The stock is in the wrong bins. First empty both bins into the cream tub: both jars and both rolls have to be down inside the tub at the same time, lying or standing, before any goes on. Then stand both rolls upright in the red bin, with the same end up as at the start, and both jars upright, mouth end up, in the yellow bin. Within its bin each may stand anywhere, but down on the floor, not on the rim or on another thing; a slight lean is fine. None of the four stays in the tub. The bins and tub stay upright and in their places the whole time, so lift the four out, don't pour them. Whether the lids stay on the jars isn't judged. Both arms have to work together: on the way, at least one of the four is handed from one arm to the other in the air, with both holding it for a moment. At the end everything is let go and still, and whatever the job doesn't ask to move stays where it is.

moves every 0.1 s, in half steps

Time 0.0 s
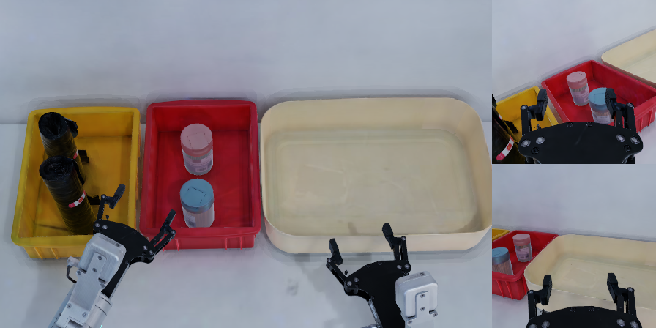C557 R537727365472500596596496528071e571728223 L464721376541498591589523460070e407727241

R471504509492498497500 L484504500496494498500
R441506516481498496500 L470508499491488495500
R441494514488496497500 L472506499493488495500
R443490516490496497500 L472508497493488495500
R440500520483498494500 L466510498491486495500
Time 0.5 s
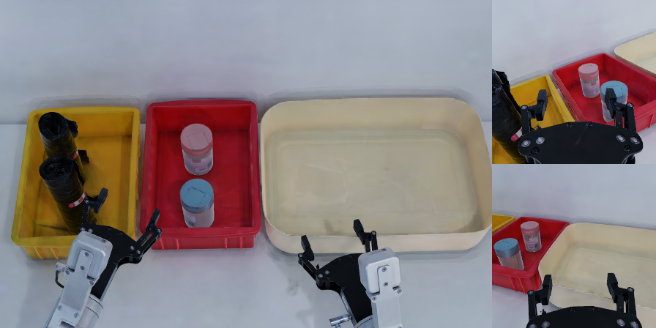C557 R526730368471515594595496530070e568729229 L457723376532502595593518468070e408727239

R426494522481496494500 L460512498489484493500
R426490522483496496500 L460510498489482493500
R428492522483496496500 L460510498489482493500
R428498522481496496500 L461510496491484493500
R430498521481496494500 L459510496491484493500
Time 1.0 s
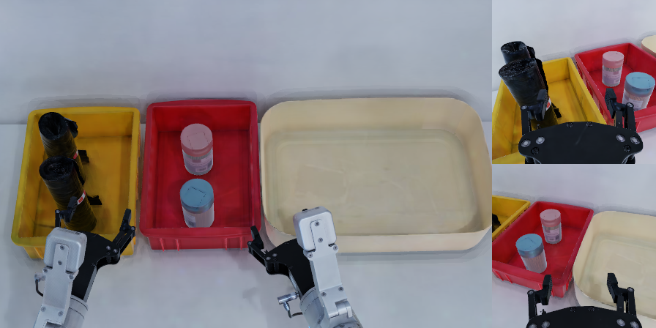C557 R510731372469531590594497533070e560730241 L447726376519509598597511480070e409728236

R430496523481496494500 L460512498489484493500
R428496524481496496500 L460510498489482493500
R430494523483496496500e467478566 L462508498491484493500
R453494515490498497500e489482545 L480504498495490494500
R463494514494498497500 L480504498496492496500
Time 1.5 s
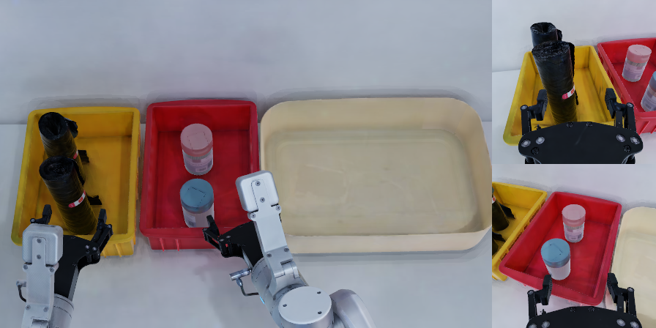C557 R494732376469547583593499536070e551725256 L438729376506516599600504494070e412730234

R463502512490498497500 L480506498494492497500
R459500510490498497500 L478506498494490497500
R469496509494498499500e496480535 L486502499496492496500
R475498507494498499500e506482534 L490502499498496496500
R485498510495498494500 L490500501498496498500
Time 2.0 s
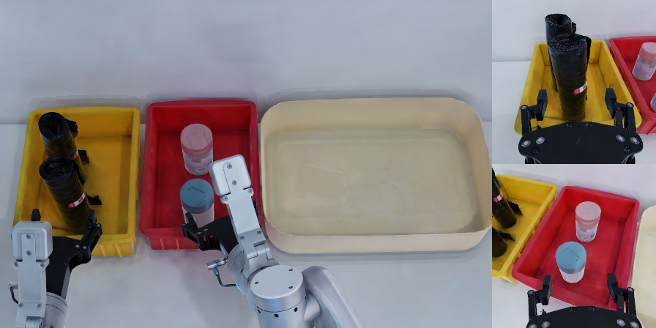C557 R487733378469554578593500537070e548722263 L433730375500520598600502500070e413730234

R485498508 L492502499
R483498506496500498500 L494500499500498498500
R484502504e506484523 L494500501500496498500
R483498506496500500500e513482527 L494500501
R495500507 L496500500498498498500
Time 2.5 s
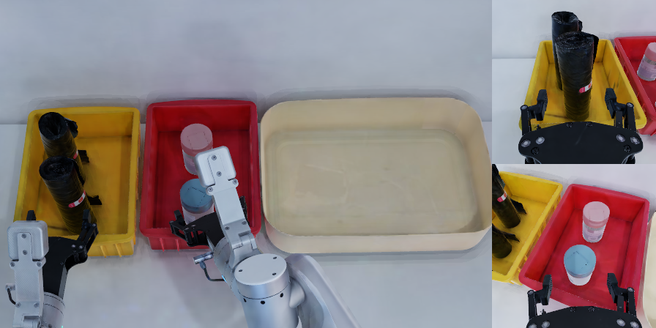C557 R483733379469557576593500538070e548719267 L432730375498521598600501502070e414730234

R498498504
hold
hold
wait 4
R495512513 L504504516
R491524525498498500500 L506510534
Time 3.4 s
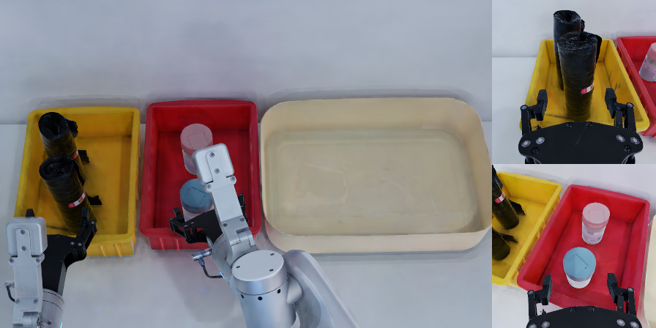C557 R483734380469557576593500538070e548718268 L431731376497522598600500503070e415731235

R488536535 L509514549
R488538543e502470536 L510514557
R488536539e502470534 L508510554
R494528537 L505508546
R496514521500502498460 L503504526500500500460
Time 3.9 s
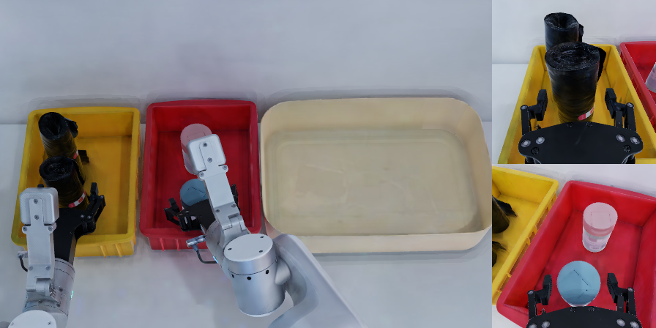C557 R480743389468557576592500538070e547712275 L432734388497522598600500503070e418729246

R495502507500500498460 L503502510500500500460
R498496502502500500460 L502500502500502500460
R500498500502500500460 L502502500500502500460
R500500500500500500460 L500502500500500500462
R500500500500500500460 L500502500500500502463
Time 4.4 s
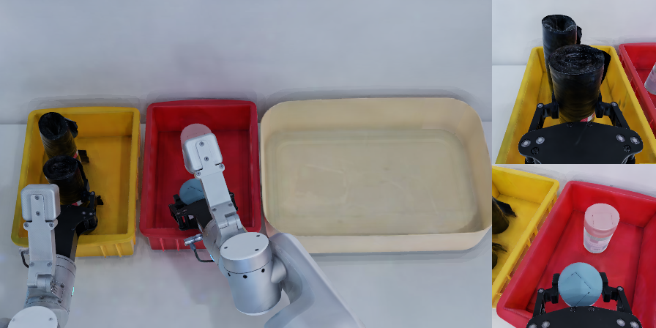C557 R479743390469558576592500538049e546712276 L433733389498522598600500502039e418729247

L500502500500500502463
R506476501 L506480499500502500490
R510452501500502500490 L512458499500506500490
R530418503502508502490 L532430501502514500490
R547400503502512502490e526486513 L548416501502520502490
R557408504504512502490e534486515 L556416500504522502490
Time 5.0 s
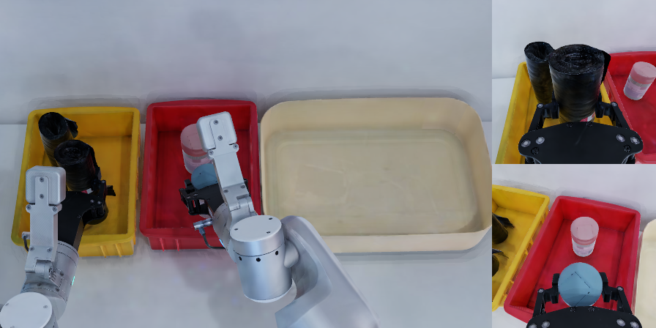C557 R485729389473559576595501533049e549710277 L441722389508523597600500492039e416728250

R561422506506512499490 L558420500504522502490
R565450503502512500490 L560438500502522500490
R568468501500510502490e542496500 L562446502502522500490
R572482500500510500490e552494499 L562458500502520502490
R581486504504510498490 L564468499502518502490
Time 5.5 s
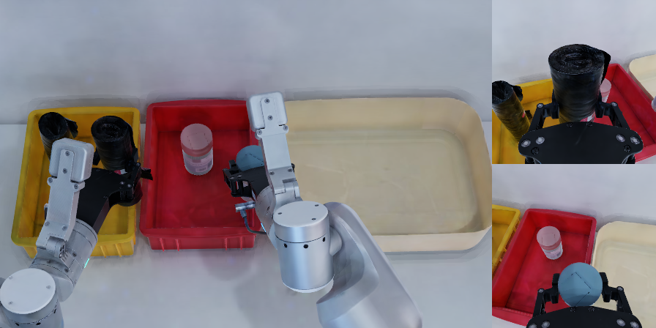C557 R500720390480558579597500524049e556709277 L454710389524522594597500475039e415725256

R575492502502510500490 L570478499502518500490
R576508500500510500490 L576490498500518500490
R574516498500510500490e550502483 L576498498500518500490
R574524498500510500490e554502480 L576500498500520500490
R574528500502510498490 L574502500500518500490
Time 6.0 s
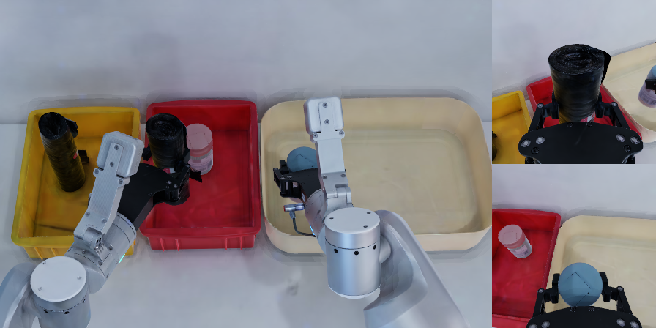C557 R520722390488558581599500515049e567710273 L474708389540522589591500459039e417723262

R566538497500510500490 L574502500502518500490
R560542496500508500490 L574502498502518500490
R538528498 L544502499500510502490
R532524499500506500490 L538502500500508502490
R530526501500506500490 L540504500500510500490
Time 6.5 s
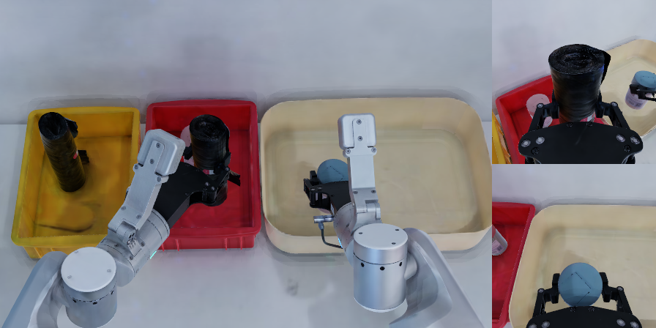C557 R530730390492557581600500510049e573711269 L488709388550523584586500449039e420721266

R534530498e521500488 L544504497502512500490
R528524499500504500490 L530502501502508500490
R522518500 L524502500
R516516498500504500490 L522502500500504500490
R516514498 L520500500500506500490
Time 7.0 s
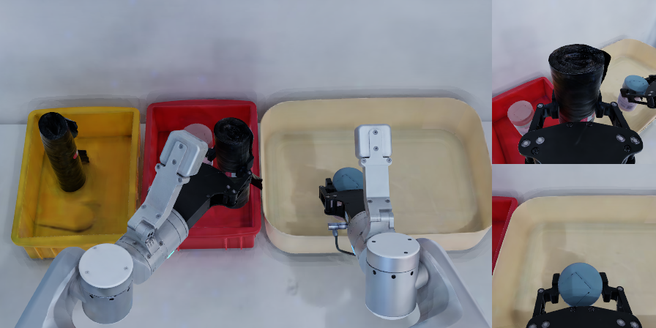C557 R536734390494558582600500507049e576712267 L494709388554522581583500444039e422721267

R514512499 L516500500
R514510501 L516500500502504500490
R514510501500502500490 L518502498
R512510501 L514502501500504500490
R508506499 L510500499
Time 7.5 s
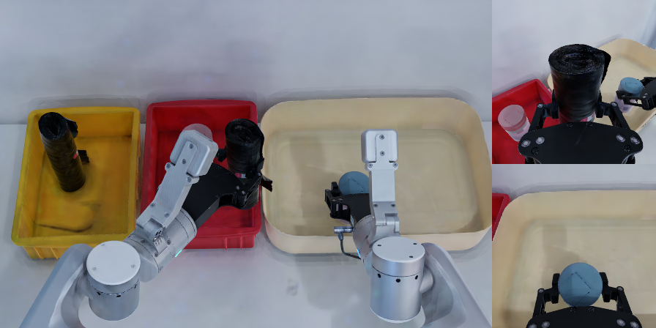C557 R538737390495558581600500505049e577712266 L498710388557522579581500441039e423720269

R506502499 L504498502
hold
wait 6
R500512500
R500524500
R502536500
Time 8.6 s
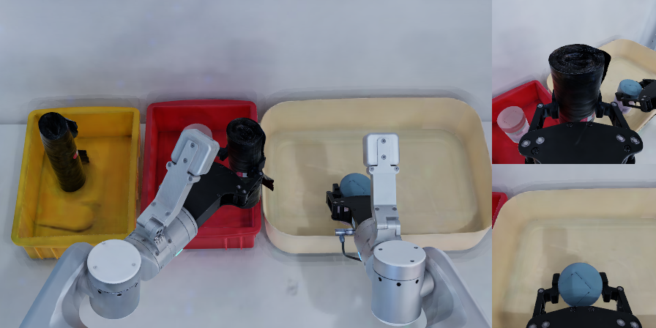C557 R539739390495557582600501505049e577713265 L499710388558522579581500441039e423720269

R502538498
R500524498500502498521
R500512498500502498521
R498504500500500500519
R500504498498500500505
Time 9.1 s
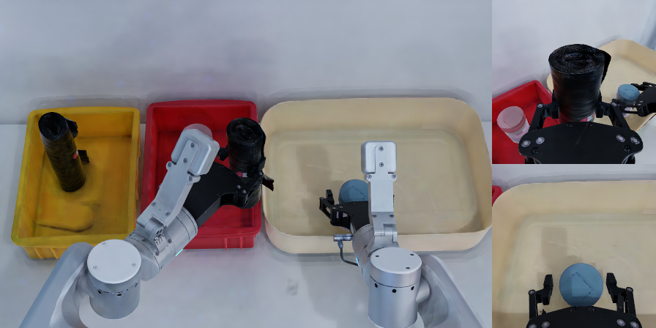C557 R539743390496557582600500505069e577713264 L499710388558522579581500441039e423720269

R500506498
R500504500
hold
R500490482
R500478464
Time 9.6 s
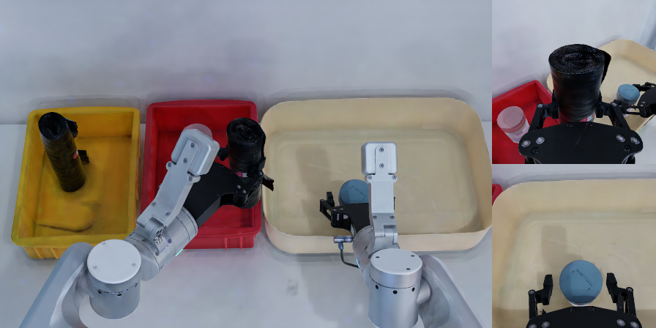C557 R539741388496557582600500504069e578713263 L499710388558522579581500441039e423720269

R493456454502494502500
R487442453504488502500
R477426468508482501500
R464420484510478503500
R453420489513476505500
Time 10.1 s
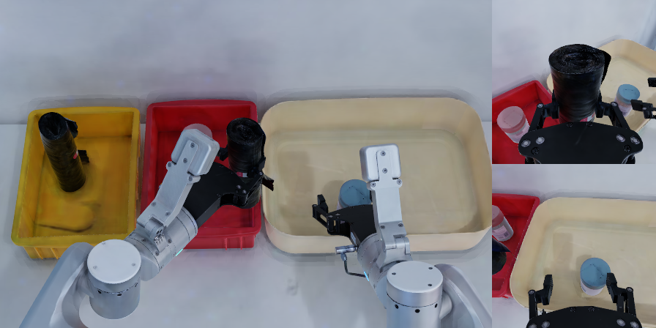C557 R533725380483552584598502519069e584712259 L499710388558522579581500441039e423720269

R449420489514474503500
R446426487512474503500
R447430489512476503500
R447430489510478503500
R447430489510476503500
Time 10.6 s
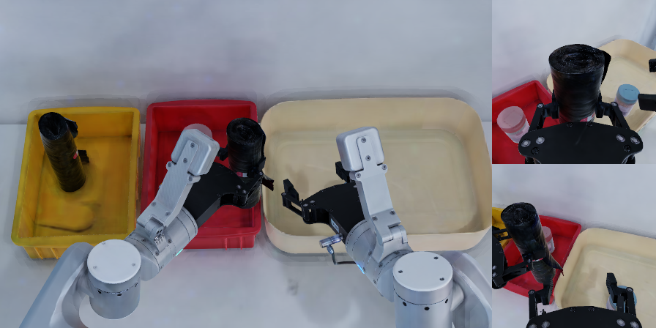C557 R519707377463542583592502540069e587707262 L499710388558522579581500441039e423720269

R445432490512476503500
R447436489512478503500
R459460492508484501500
R476482497504492500500
R484496498502496500500
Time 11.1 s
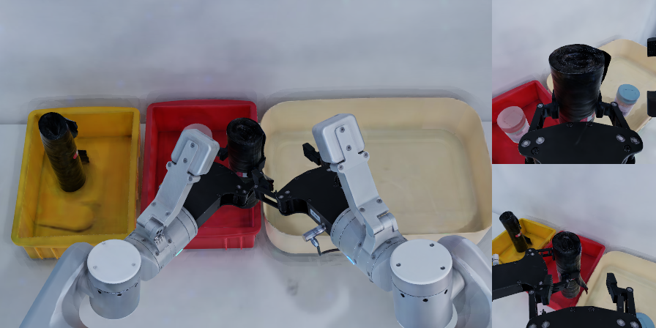C557 R509697375451536580585500552069e588704266 L499710388558522579581500441039e423720269

R484498498502496500500
R483498496502494502500
R483496496
R490500499500496500500
R494500501
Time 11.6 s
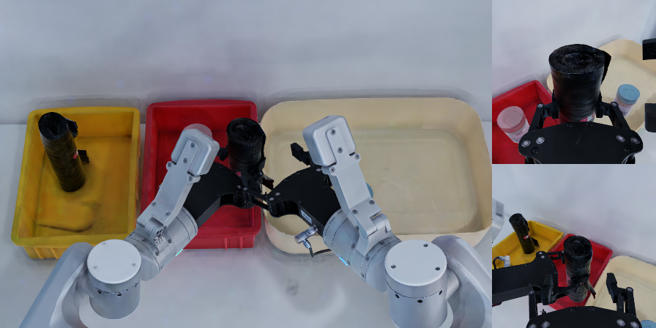C557 R506696374448534578583500556069e588703266 L499710388558522579581500441039e423720269

hold
hold
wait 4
R488508515
R477516533
R465520546
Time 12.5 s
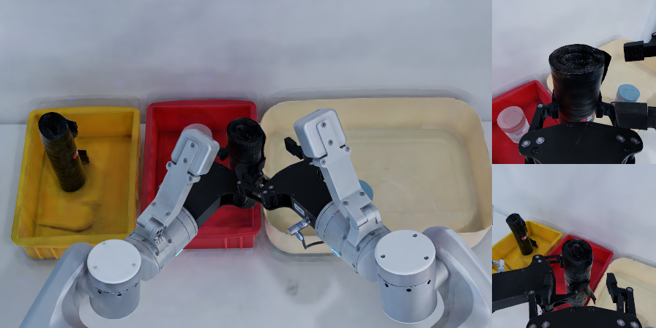C557 R503698378448535578583500556069e585703269 L499710388558522579581500441039e423720269

R461520552
R465518546
R470516539
R482508522500500500460
R491500507500500500460
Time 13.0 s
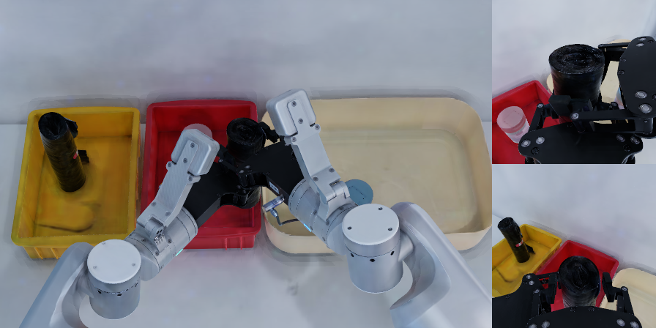C557 R497702387448535578583500556049e578702275 L499710388558522579581500441039e423720269

R498496502502500500460
R500498502502502500460
R500498502500502500466
R500498502500502500466
R502498502500500500466
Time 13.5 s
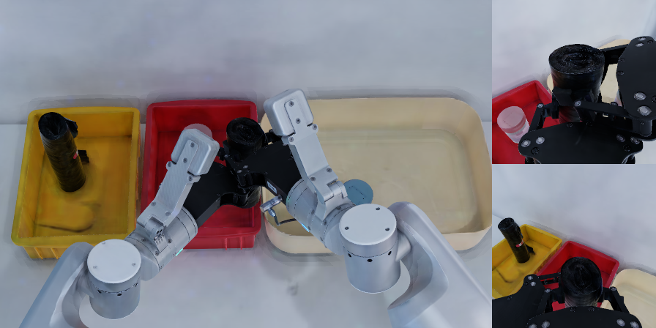C557 R496702387448535578583500556035e578702276 L498710388557522579581500441039e423720269

hold
hold
hold
hold
L500500498500500500533
L500500498500500500533
